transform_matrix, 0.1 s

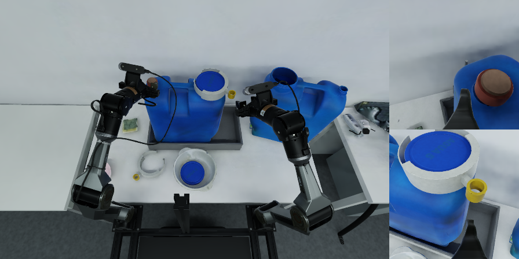R 324 -173 426, 77 27 -58, 34 -94 0, 54. L 412 187 421, 85 -22 -49, -26 -97 -2, 65. Camera -129 21 996, 51 -2 -86, 0 -100 2
right matrix: 0.543 0.337 0.769 0.324 0.196 -0.941 0.274 -0.173 0.817 0.002 -0.577 0.426; gripper: 0.054
left matrix: 0.466 -0.259 0.846 0.412 -0.142 -0.966 -0.218 0.187 0.873 -0.018 -0.487 0.421; gripper: 0.065

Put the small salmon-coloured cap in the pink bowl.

right matrix: 0.543 0.337 0.769 0.324 0.195 -0.941 0.275 -0.173 0.816 0.000 -0.577 0.426
left matrix: 0.474 -0.268 0.839 0.437 -0.137 -0.963 -0.230 0.178 0.870 -0.005 -0.493 0.402; gripper: 0.066
